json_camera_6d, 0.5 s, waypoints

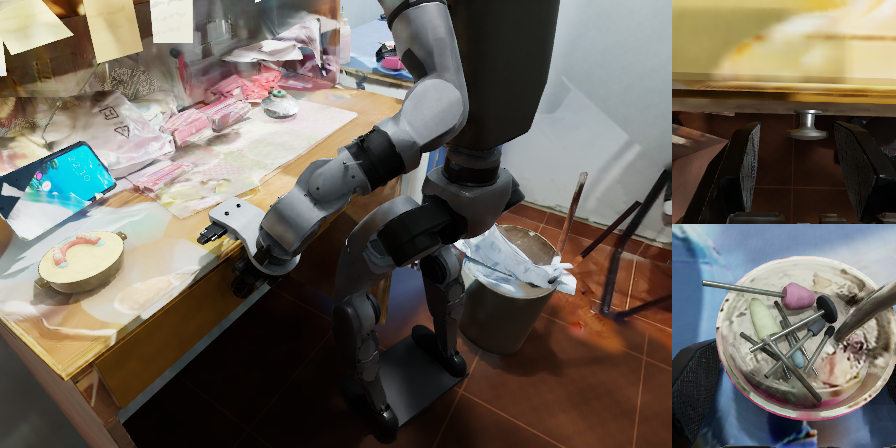R 143 -410 1035, -23 -2 97, 96 -17 22, 82. L -122 77 589, -44 49 75, 55 -52 66, 41. Camera 467, 0 -79 -62
{"right": {"position": [0.143, -0.410, 1.035], "rotation": [-0.161, -0.985, -0.063, 0.960, -0.171, 0.221], "gripper": 0.082}, "left": {"position": [-0.122, 0.077, 0.589], "rotation": [-0.712, -0.701, 0.041, 0.547, -0.518, 0.657], "gripper": 0.041}}

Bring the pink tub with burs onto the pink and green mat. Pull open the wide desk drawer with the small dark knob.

{"right": {"position": [0.144, -0.413, 1.039], "rotation": [-0.166, -0.984, -0.066, 0.961, -0.176, 0.213], "gripper": 0.027}, "left": {"position": [-0.125, 0.076, 0.598], "rotation": [-0.705, -0.708, 0.041, 0.560, -0.520, 0.645], "gripper": 0.000}}
